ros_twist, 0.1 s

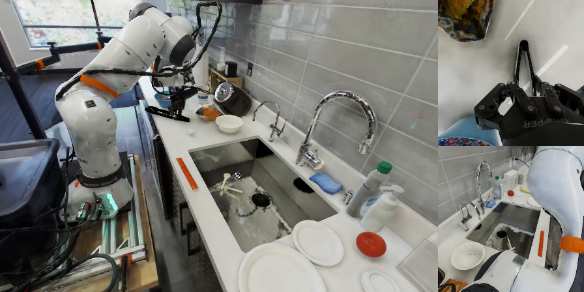R 348 544 189, 0 0 -100, -76 -65 0, 41. Camera 132 -616 787, 32 76 -57, 93 -36 5

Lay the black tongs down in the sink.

twist: {linear: {x: 0.000, y: 0.000, z: 0.000}, angular: {x: 0.00, y: 0.00, z: 0.00}}
gripper: {position: 0.000}
